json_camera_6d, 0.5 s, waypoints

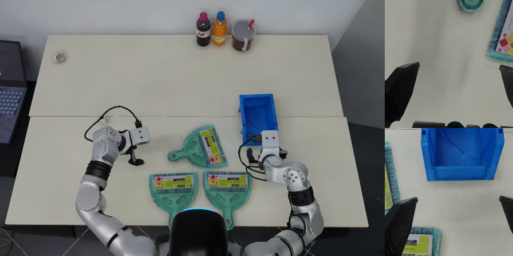R 227 71 1060, -1 -26 96, 100 -4 0, 82. L -174 75 1082, 41 28 87, 27 87 -41, 82. Camera 1117, -2 -41 -91
{"right": {"position": [0.227, 0.071, 1.060], "rotation": [-0.042, -0.963, -0.265, 0.999, -0.043, -0.001], "gripper": 0.082}, "left": {"position": [-0.174, 0.075, 1.082], "rotation": [0.869, -0.404, -0.285, 0.271, 0.871, -0.409], "gripper": 0.082}}

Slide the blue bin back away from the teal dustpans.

{"done": true}
